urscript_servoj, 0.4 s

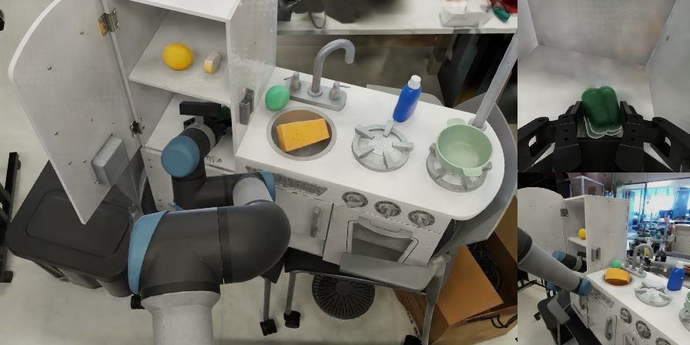R joints -170 -13 59 -191 -109 3, 915 212 35, 83 -19 -53, -14 -98 13, 42. Camera -8 61 1138, 57 3 -82, 6 -100 0
servoj([-2.9710, -0.2345, 1.0271, -3.3357, -1.9024, 0.0573])
rq_move(130)

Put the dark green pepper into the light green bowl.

servoj([-2.9654, -0.2550, 1.0518, -3.3462, -1.9050, 0.0597])
rq_move(248)
